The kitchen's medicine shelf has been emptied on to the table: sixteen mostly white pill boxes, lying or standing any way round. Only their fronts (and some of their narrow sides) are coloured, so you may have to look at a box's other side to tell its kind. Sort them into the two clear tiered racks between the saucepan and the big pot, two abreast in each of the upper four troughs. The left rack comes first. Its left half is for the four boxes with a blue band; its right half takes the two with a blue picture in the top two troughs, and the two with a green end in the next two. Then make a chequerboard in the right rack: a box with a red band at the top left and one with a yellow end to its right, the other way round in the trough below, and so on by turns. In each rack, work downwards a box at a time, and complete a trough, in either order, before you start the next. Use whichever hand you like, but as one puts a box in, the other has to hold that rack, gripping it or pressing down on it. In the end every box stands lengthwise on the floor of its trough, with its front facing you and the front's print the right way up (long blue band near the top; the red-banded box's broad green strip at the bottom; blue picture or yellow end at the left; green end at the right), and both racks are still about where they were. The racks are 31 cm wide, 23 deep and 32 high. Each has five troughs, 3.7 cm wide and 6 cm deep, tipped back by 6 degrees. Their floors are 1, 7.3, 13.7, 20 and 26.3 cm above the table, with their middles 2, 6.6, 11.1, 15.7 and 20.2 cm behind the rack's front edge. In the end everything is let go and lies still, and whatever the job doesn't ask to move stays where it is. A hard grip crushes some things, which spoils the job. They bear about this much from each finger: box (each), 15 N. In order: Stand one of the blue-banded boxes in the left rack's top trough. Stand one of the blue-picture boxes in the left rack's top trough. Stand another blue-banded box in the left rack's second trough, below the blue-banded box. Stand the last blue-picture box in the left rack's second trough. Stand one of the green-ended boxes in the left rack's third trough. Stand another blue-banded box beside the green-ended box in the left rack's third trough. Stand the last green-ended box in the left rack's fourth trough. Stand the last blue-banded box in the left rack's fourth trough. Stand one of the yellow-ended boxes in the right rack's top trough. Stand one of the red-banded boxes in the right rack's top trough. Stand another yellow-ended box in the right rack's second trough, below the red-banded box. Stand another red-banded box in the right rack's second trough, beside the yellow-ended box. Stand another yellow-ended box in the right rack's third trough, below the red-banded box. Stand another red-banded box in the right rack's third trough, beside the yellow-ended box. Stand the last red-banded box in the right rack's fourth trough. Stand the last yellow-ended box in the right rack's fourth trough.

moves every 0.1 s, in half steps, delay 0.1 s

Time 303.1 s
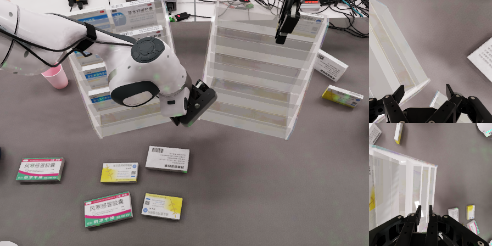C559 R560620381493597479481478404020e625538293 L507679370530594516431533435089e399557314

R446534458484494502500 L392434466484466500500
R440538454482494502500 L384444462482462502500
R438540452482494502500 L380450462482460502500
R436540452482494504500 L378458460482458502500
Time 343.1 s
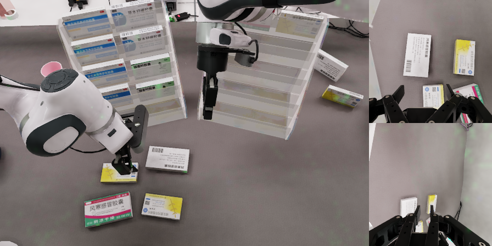C559 R514648343492577436500436423025e605558311 L460681328524597496500496400089e379535290

R508494486 L402518484508498512500
R508494486 L410518482508500512500
R510496486 L420518490508500510500
R510496488 L428526494508500510500
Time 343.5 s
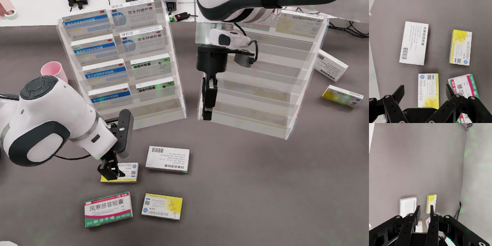C559 R514648342491576436501436423025e605558311 L453682325524597497502497400089e376533285

R512496492 L434532496508500510500
R510496496 L442532496508502512500
R506496498 L448530498508502512500
L452526498508502510500
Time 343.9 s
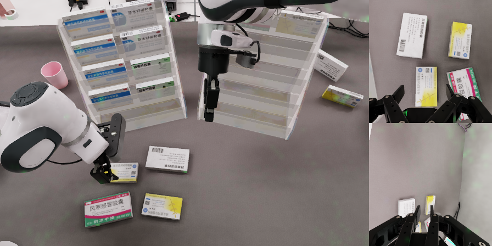C559 R516647341492576435500435424025e606558310 L449685324523597497502496400089e375533285

L454524500508502510500
L452522502508502510500
R496504502 L452522502508502510500
R496504502 L458516502508502510500
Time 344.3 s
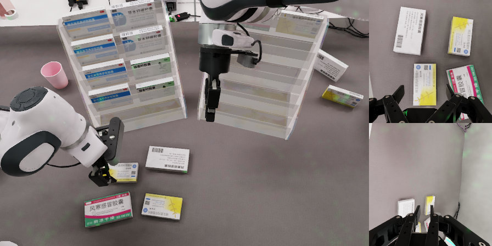C559 R516647341492576435500435424025e606557310 L447687323523597497502497400089e376534287

R496502502 L462510502508502510500
R496502502 L466506504508504508500
R496502502 L466504506508502508500
R496502502 L464506506508502508500
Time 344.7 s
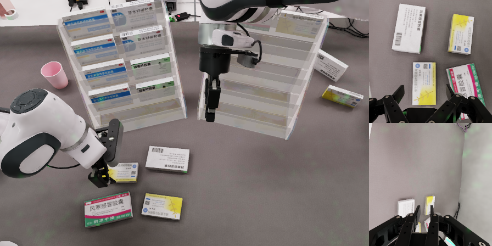C559 R516647341492576435500435424025e606557310 L446688323523597497502497400089e377534287

R496502502 L464506504508502508500
R496502502 L466504506508502508500
R496502502 L472502508506502508500
R496502502 L482500508506500506500
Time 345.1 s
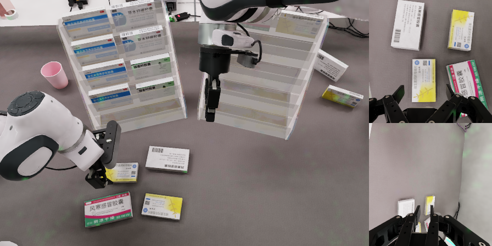C559 R516647341492576436500435424025e606557310 L443689323521598499501499400089e378533285

R496502502 L492498506
hold
L506498496
L508500494
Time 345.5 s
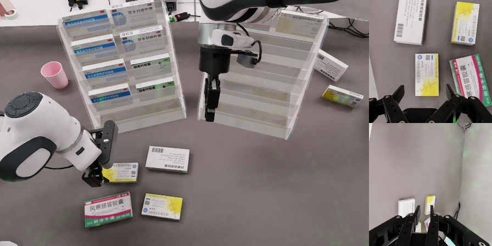C559 R516647341492576436500435424025e606557310 L441689324519598501501501400089e380532283

L508500494
L504500496
L504500496
L504500498
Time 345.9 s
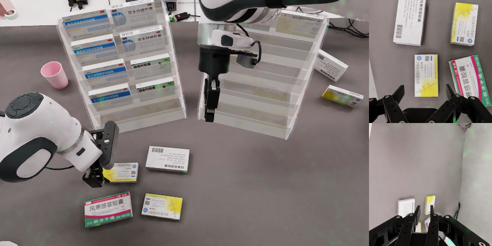C559 R515647341492576436500435424025e606557310 L442689324519598501501501400089e380532283

hold
hold
L506516500498500498490
L508528502498500500490
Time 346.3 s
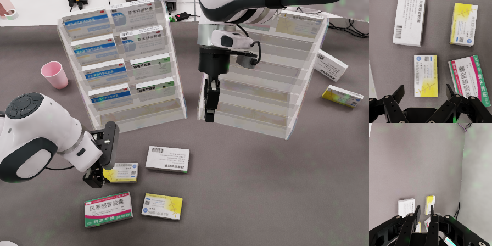C559 R515647341492576436500435424025e606557310 L441689324519598501501501400088e381533283

L512538500498500498491
L518532496
L522530494
L520526496
